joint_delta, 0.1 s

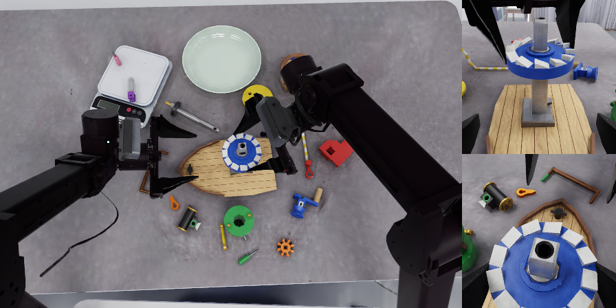R joints 23 128 109 -67 -48 -87, 366 -17 116, -26 72 -65, 94 35 1, 80. L joints -7 110 55 9 73 47, 359 93 103, 7 -98 -20, -100 -7 0, 88. Camera 148 13 748, 32 0 -95, 0 -100 0

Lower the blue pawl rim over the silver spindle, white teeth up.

R500501497506501500459
